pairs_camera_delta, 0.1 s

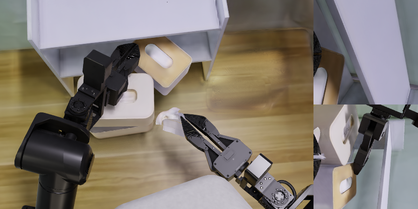R 64 33 877, -69 -64 34, 71 -68 17, 3. L -54 -135 930, 42 -67 61, 89 45 -12, 0. Camera 1124, 0 -26 -96

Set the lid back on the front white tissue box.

R: position x=-4 y=+56 z=+55 rotation rx=-3.9 ry=+2.8 rz=-3.3 grip=-3 | L: position x=+0 y=+0 z=+0 rotation rx=+0.1 ry=+0.0 rz=+0.0
